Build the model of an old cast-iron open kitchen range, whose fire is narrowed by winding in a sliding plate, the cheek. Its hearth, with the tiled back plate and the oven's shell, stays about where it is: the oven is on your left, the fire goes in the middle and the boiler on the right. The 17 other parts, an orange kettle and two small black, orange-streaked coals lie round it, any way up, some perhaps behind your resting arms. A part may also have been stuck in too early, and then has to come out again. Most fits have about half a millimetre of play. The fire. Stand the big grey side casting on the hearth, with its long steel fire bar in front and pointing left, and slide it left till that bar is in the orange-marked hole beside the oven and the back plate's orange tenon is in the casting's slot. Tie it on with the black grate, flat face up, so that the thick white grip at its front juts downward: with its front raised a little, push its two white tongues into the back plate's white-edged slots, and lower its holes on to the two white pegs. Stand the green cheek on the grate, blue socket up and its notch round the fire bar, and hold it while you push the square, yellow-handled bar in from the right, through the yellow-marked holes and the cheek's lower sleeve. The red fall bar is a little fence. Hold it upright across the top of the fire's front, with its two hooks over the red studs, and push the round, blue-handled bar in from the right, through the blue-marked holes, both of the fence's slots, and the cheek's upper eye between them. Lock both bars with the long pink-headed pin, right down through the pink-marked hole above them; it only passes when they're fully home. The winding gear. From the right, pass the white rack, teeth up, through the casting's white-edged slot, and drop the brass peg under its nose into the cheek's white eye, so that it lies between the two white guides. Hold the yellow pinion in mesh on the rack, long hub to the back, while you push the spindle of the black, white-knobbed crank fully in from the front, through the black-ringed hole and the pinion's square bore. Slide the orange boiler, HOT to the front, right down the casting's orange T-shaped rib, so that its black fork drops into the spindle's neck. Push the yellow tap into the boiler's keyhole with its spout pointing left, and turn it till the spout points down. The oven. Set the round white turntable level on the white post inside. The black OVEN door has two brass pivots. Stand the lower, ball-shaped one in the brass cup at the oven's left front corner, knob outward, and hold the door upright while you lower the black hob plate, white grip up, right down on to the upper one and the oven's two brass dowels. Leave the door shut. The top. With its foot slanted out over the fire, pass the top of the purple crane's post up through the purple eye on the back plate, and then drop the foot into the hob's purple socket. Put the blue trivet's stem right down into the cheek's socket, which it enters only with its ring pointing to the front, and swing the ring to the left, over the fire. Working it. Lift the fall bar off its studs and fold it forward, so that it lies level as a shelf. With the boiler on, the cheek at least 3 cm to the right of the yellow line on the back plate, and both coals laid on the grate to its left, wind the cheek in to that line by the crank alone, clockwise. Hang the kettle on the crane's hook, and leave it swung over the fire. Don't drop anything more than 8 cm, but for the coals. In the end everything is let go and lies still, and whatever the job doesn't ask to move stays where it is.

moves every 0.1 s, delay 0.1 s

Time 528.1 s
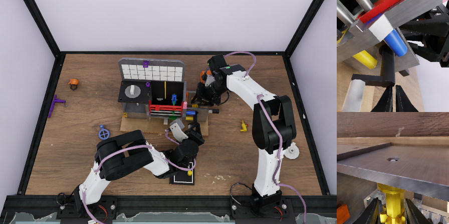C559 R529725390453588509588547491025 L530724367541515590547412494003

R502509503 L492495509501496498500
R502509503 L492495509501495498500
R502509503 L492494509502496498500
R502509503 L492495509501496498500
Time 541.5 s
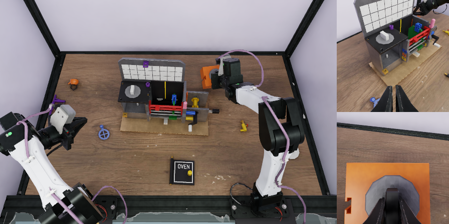C559 R554717426487560579599500516013 L436681347566538564570498429003

R480416474497504503490
R479433466492505503490
R482442462489506502490
R485445460489507501490
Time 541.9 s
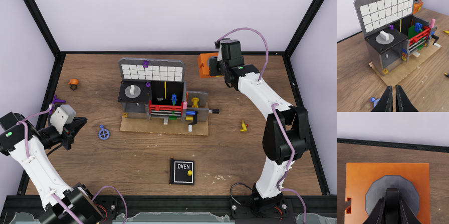C559 R547697422488565575599504513013 L436681347566538564570498429003

R486445459490508501490
R486449456490508500490
R486455453489509499490
R486463452488509497490
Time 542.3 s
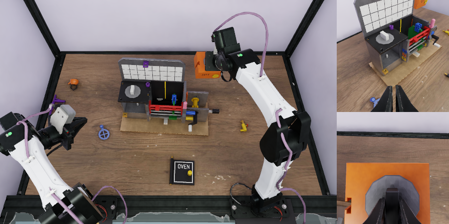C559 R541683412490573567599507508013 L436681347566538564570498429003

R486472453487510495490
R488485451486510494490
R491492450486511492490
R497504460490509493490
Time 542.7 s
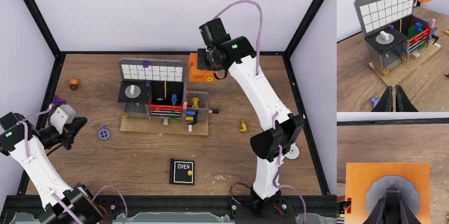C559 R534675400495581558600506501013 L436681347566538564570498429003

R502511473495507495490
R506514486499505496490
R506510492502504498490
R503493499507502501490
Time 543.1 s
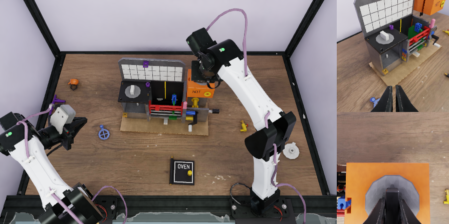C559 R532685392503590544600498496013 L436681347566538564570498429003

R501484503509502502490
R501478502510501502490
R502477501509501502490
R503478500509501502490
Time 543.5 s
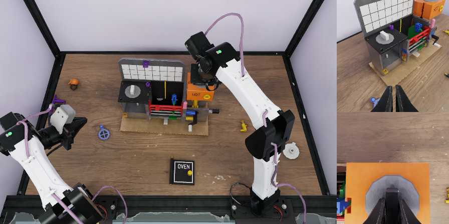C559 R532688392504590543600498495013 L436681347566538564570498429003

R503478499508501501490
R503478499508501501490
R503478498508501501490
R503478498508501501490
